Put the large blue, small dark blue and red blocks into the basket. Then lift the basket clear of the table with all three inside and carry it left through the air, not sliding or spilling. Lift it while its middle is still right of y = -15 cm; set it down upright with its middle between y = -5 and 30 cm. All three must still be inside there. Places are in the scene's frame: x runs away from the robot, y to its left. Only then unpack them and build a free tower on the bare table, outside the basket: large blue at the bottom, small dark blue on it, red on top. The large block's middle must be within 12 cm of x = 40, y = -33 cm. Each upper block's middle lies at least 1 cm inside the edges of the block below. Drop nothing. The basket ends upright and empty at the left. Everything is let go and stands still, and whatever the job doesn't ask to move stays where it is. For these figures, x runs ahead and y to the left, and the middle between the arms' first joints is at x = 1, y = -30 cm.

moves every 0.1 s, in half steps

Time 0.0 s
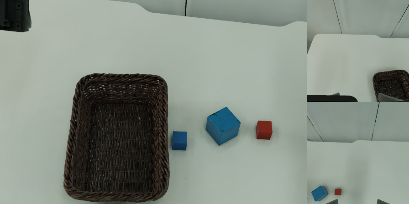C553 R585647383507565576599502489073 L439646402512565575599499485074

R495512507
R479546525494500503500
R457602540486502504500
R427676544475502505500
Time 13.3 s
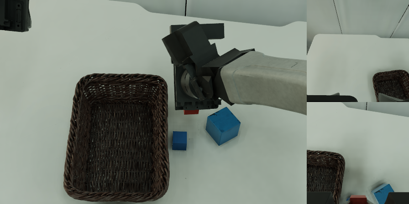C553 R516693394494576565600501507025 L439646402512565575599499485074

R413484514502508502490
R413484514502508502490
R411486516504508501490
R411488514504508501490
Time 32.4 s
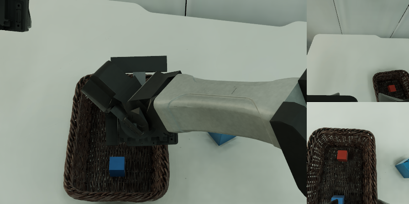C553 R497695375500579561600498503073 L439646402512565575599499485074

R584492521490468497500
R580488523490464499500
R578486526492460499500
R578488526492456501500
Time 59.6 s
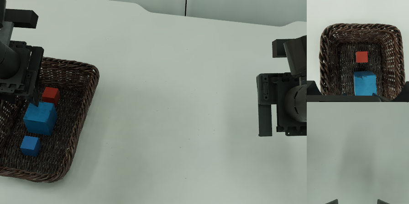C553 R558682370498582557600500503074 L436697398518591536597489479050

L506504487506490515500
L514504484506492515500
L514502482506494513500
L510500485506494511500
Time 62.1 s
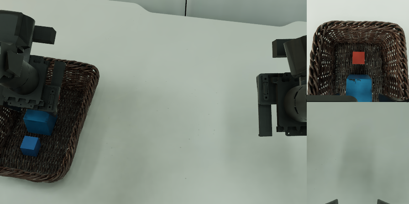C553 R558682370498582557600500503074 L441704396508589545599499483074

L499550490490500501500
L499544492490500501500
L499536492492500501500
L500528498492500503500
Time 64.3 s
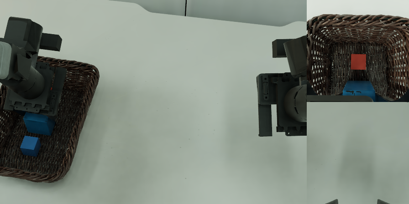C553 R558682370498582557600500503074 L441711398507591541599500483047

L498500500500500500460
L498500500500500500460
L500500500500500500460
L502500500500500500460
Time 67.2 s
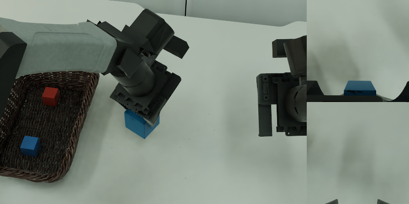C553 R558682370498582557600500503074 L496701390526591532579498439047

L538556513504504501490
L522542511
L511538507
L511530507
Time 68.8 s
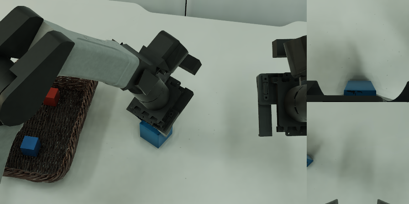C553 R558682370498582557600500503074 L502715394527591532578499438047

L504502499
L501504496
L501502496
L501504496
L501502496
L500502498
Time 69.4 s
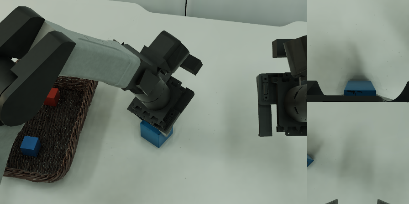C553 R558682370498582557600500503074 L502716394526591533578500438047

L500502498
hold
hold
hold
L500502498500500500527
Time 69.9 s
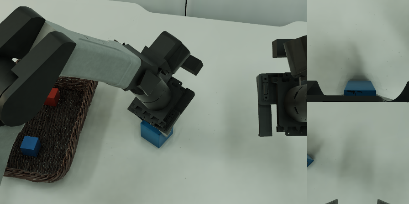C553 R558682370498582557600500503074 L502716394526591533578500438047

L500502498500500500527
L500502498500500500526
L498500500500500500505
L505488505504500497500
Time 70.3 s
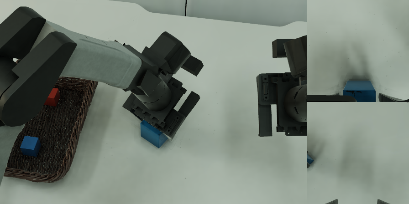C553 R558682370498582557600500503074 L502716394526591533578500438074

L510476511505502493500
L519450520509502491500
L526424527512500486500
L521400521512500486500
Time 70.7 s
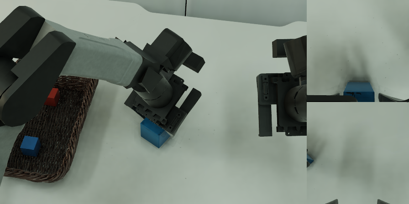C553 R558682370498582557600500503074 L503713395527590533578500438074

L510382513511500488500
L486388498507498493500
L468404488503494495500
L445432479502490498500
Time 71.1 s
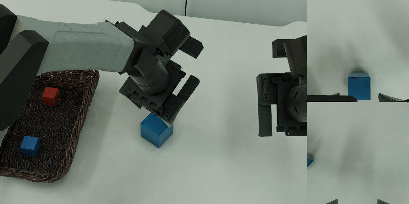C553 R558682370498582557600500503074 L501701392526591533579500438074

L430456475500486500500
L411474472498484502500
L402484477498480502500
L399484483500478500500
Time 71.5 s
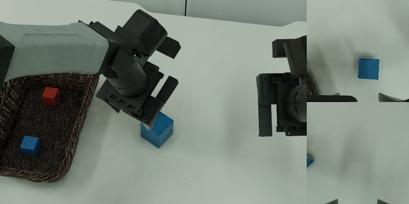C553 R558682370498582557600500503074 L489699388522592532583500444074

L401482485504476497500
L403482487506474497500
L406482489506474497500
L406484493508474497500
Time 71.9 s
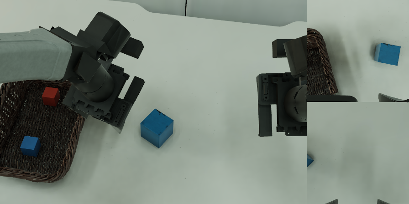C553 R558682370498582557600500503074 L472697385517592535590500457074

L406486493508474497500
L406488491506474497500
L406488489506474497500
L407490486506476497500
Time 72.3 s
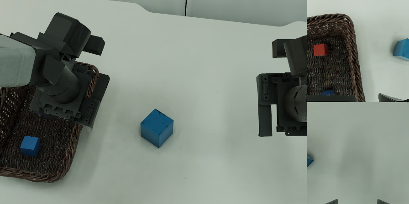C553 R558682370498582557600500503074 L459696384513591538595500469074

L409492482506480499500
L438494486504488499500
L446496485502492500500
L445498483502494500500
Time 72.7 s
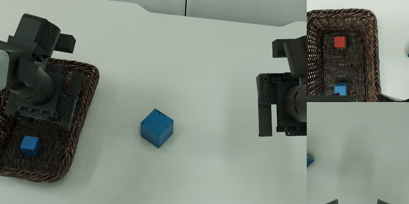C553 R558682370498582557600500503074 L449696383508591541598501479074

L442500478500494500500
L457498482
L469504482
L474510483501502496500
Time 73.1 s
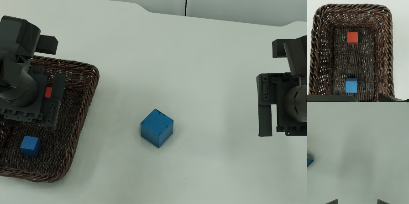C553 R558682370498582557600500503074 L442696381506591541599502483074

L476512483
L480508489
L483506490
L483506492504502497500
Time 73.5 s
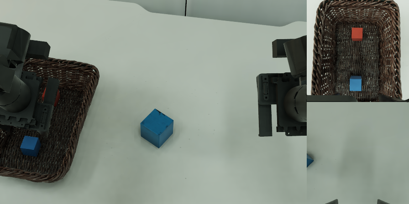C553 R558682370498582557600500503074 L439698380506591540599501484074

L483506490
L485506490
L489504491
L493500493
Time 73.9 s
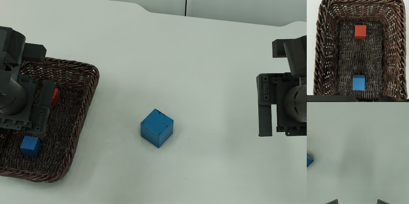C553 R558682370498582557600500503074 L437700380505592540599501484074

L495496495503502495500
L495496495
L495496495
L499498496
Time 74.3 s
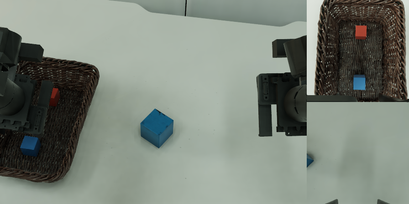C553 R558682370498582557600500503074 L437699379506591541599500484074

hold
hold
hold
hold
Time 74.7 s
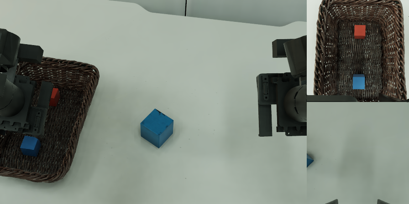C553 R558682370498582557600500503074 L437699379507591541599500483074

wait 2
L497512494500500502486
L496522488500500502486
L498542486
L499552492498502502500
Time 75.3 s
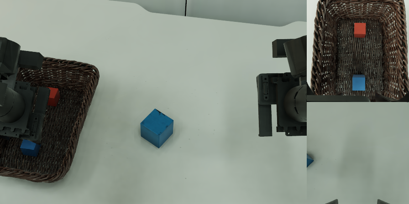C553 R558682370498582557600500503074 L437703379508590544599500483061

L499544496
L499546492492502503500
L499542496494502503500
L500536498494500501500
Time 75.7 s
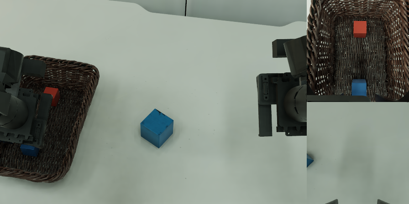C553 R558682370498582557600500503074 L437709380508589544598500483060

L499534494492500501500
L499530496492500501500
L499524494494500501500
L500518498494500501500
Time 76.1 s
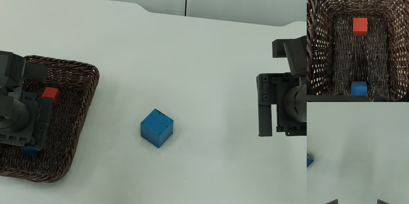C553 R558682370498582557600500503074 L437712380508590544598500483060

L501516504494500501500
L501514504
L504510512
L505504520
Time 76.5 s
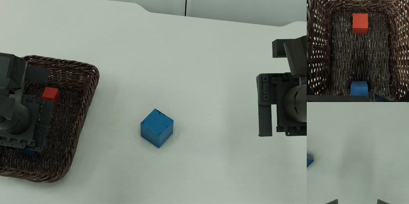C553 R558682370498582557600500503074 L437714379507591541598500483060

L505502522
L505498524
L505496522
L505496520
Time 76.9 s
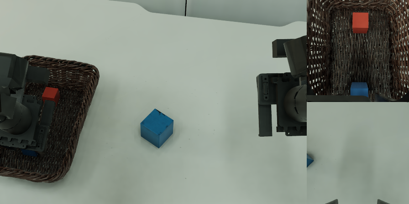C553 R558682370498582557600500503074 L437714380507591541598500483060

L504496518
L504496518
L504496514
L501498508
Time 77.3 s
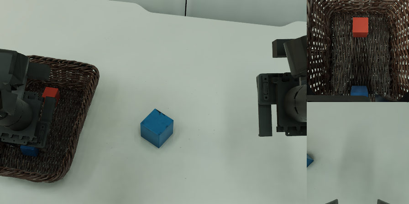C553 R558682370498582557600500503074 L437714382508591541598500483060

hold
hold
hold
hold
L500500500500500500460
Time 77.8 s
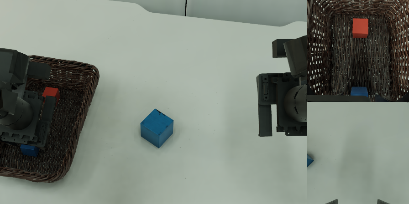C553 R558682370498582557600500503074 L437714382508591541598500483052

L500500500500500500460
L500500500500500500460
L500500500500500500474
L500500500500500500475
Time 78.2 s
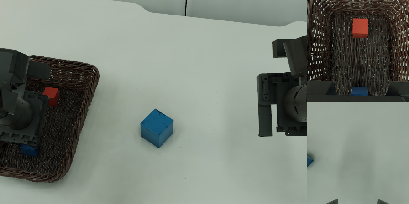C553 R558682370498582557600500503074 L437714382508591541598500483026

L500500500500500500475
L500500500500500500475
L501490510504500499490
L505478520508500499490
L507458537518500498490
L508440547524500497490
L507420537520500497490
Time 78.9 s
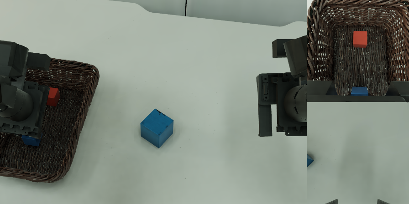C553 R558682370498582557600500503074 L438709387508588547598500483026

L507408525514502498490
L521410509506510499490
L536418501502516500490
L559438492498524502490
